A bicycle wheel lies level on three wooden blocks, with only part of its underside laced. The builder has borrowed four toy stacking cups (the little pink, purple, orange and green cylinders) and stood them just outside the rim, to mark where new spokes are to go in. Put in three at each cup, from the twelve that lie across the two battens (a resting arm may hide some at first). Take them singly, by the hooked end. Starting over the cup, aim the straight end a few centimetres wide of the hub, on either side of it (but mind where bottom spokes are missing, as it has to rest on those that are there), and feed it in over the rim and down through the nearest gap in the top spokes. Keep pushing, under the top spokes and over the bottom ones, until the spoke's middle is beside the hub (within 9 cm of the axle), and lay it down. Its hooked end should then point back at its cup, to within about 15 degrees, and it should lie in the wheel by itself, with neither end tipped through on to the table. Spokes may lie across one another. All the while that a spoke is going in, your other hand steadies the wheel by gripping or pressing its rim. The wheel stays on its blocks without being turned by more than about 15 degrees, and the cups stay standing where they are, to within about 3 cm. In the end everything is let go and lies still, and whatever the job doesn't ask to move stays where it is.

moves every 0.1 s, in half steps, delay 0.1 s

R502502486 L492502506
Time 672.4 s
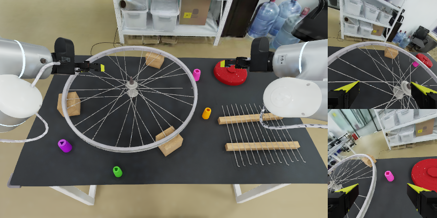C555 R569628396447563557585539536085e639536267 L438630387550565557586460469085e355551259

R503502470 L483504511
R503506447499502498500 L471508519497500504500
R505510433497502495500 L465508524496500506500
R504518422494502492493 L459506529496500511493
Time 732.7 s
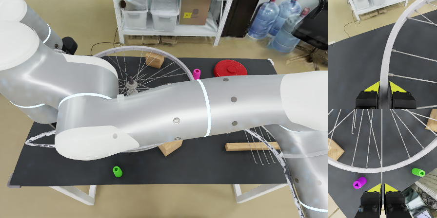C555 R434638317496600507582507443004e564570304 L405660412512594532593500464014e372556281

R425514497498504501497
R425516497498504501497
R426518499500504500497
R425520497
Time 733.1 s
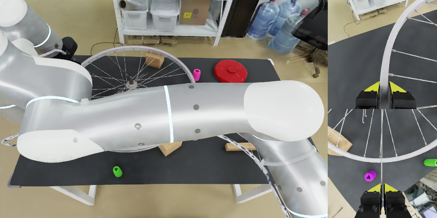C555 R420640317495600506580508441004e550573300 L405660412512594532593500464014e372556281

R427522496499502498497
R436524496
R452520497
R463516498
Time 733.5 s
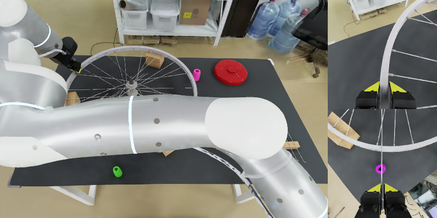C555 R408643317496600506580507440004e538576294 L405660412512594532593500464014e372556281

R468514498
R472512498
R476512496
R480510496
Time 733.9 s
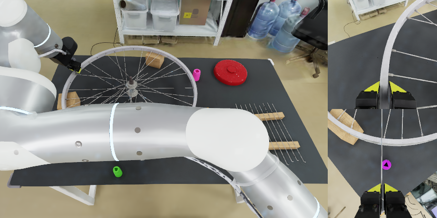C555 R403645317496600506580507440004e531578290 L405660412512594532593500464014e372556281

R485510496
R487508497
R488508499
R487506497
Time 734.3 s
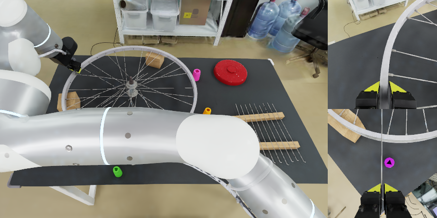C555 R400646317496600506580507440004e528580288 L405660412512594532593500464014e372556281

R487508497
R491506495
R496506496
R498504496
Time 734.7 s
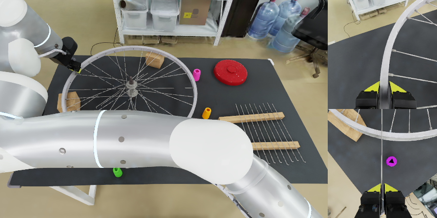C555 R399646317496600506579507440004e526580287 L405660412512594532593500464014e372556281

R498502496
hold
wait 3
R507510510496500502497
R514520520494502505497
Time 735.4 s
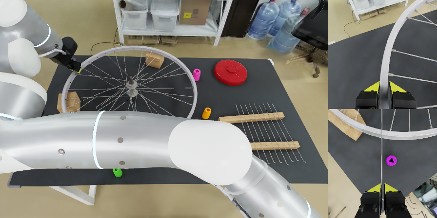C555 R398647317495600506580507440004e527581288 L405660412512594532593500464014e372556281

R522524527493502504497
R528522533
R534514546497502499497
R543508559498500496497
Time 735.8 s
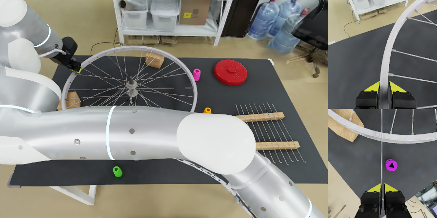C555 R403651322494600502580506440004e531583292 L405660412512594532593500464014e372556281

R549504572
R536500556
R538502555501504497497
R542504557500500496497
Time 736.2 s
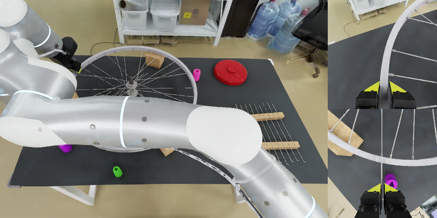C555 R410652332496600501580504440004e535584295 L405660412512594532593500464014e372556281

R532502547
R536498554499504498497
R544498561
R533498548
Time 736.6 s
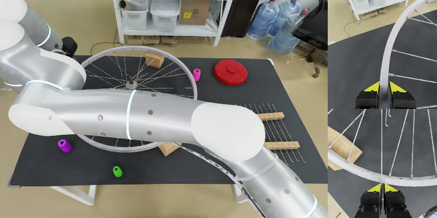C555 R417653340499600501581502441004e537585297 L405660412512594532593500464014e372556281

R533504548503504496497
R536512549505500493497
R539520556505502493497
R541522556505504493497
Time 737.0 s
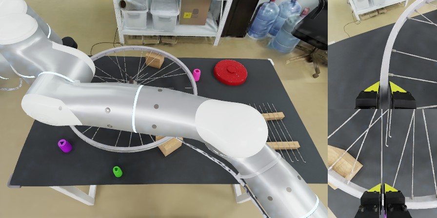C555 R423655349502600503580500441004e539586298 L405660412512594532593500464014e372556281

R528516538504502496497
R524514530
R525512532504500498497
R527510536
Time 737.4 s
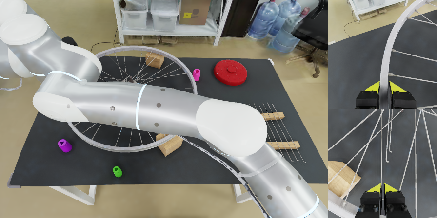C555 R427658355504600506580500440004e541587300 L405660412512594532593500464014e372556281

R520506528
R518504522
R515502522499502503497
R514502520497502504497
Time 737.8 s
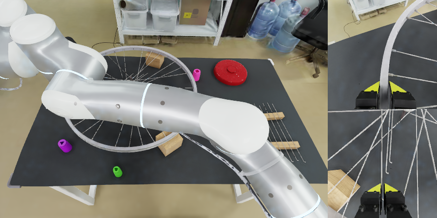C555 R430659359504600506580500440004e542588301 L405660412512594532593500464014e372556281

R513502518496502502497
R510500515496502502497
R509500513497502504497
R510506511496500504497
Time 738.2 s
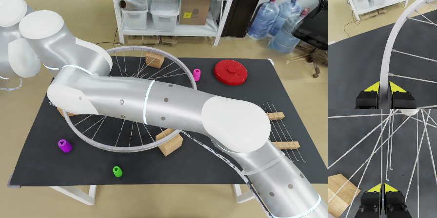C555 R432659361503600504580500440004e544589302 L405660412512594532593500464014e372556281

R510504511
R507500510
R504496507
R503498505
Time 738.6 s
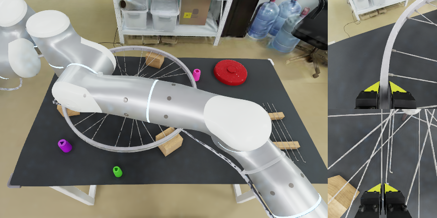C555 R433660362502600502580500440004e545590303 L405660412512594532593500464014e372556281

R503498505
R503498505
R503498505
R502498504
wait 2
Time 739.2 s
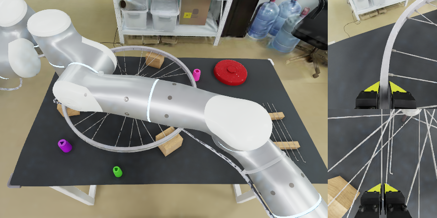C555 R433660363501600502580500440004e545590303 L405660412512594532593500464014e372556281

hold
R500500500500500500514
R500500500500500500508
hold
hold
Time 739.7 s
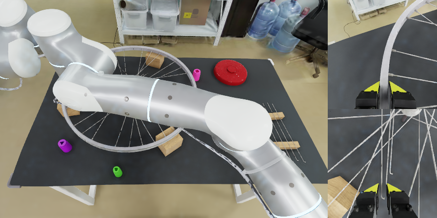C555 R433660363501600502580500440012e545590303 L405660412512594532593500464014e372556281

hold
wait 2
R500484500
R500468500
R504454498
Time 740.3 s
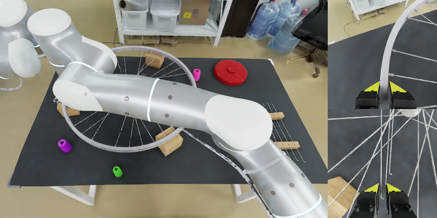C555 R434658363502600502580500440012e546588303 L405660412512594532593500464014e372556281

R504452496
R538438486
R568426475
R590416473501496502500
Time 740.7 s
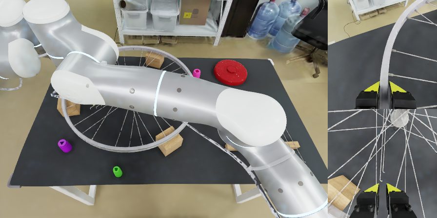C555 R440647360502600502580500440012e554582304 L405660412512594532593500464014e372556281

R598416476501494502500
R600420473500492500500
R598420472502490499500
R591430473503488501500
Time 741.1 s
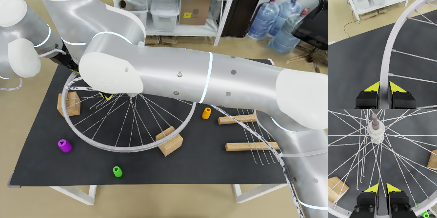C555 R458632355502600502583500444012e575573308 L405660412512594532593500464014e372556281

R585440473503488501500
R581472475502490499500
R576498478502490499500
R573516477500488500500
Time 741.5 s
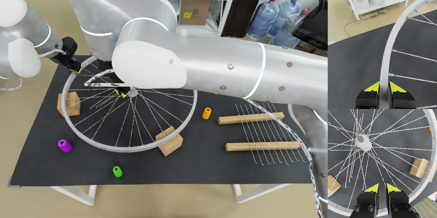C555 R473625350501600504587501450012e592569308 L405660412512594532593500464014e372556281

R572522478500490500500
R572522478502490499500
R571522476501488497500
R571522476501488497505
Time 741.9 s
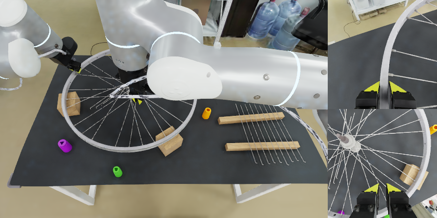C555 R487629346501600504591501457012e607570307 L405660412512594532593500464014e372556281

R570520479502488499505
R570520479502488499500
R572522478502488499500
R571522476502488499500
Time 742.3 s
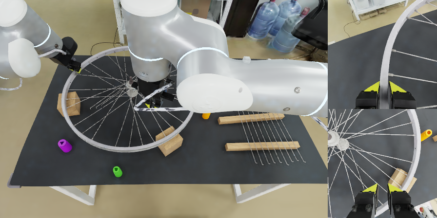C555 R499633343501600506594501466016e621572304 L405660412512594532593500464014e372556281

R571522476502490499500
R569522477500488500500
R572522478499488498500
R572522478502490499500
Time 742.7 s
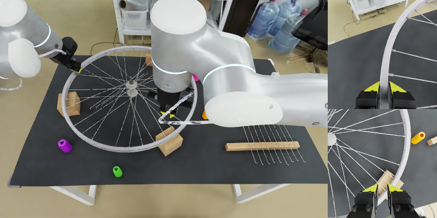C555 R512637339501600506597501475016e634574299 L405660412512594532593500464014e372556281

R570522479502488499500
R573522475501488497505
R572522478502490499505
R571522476502490499500
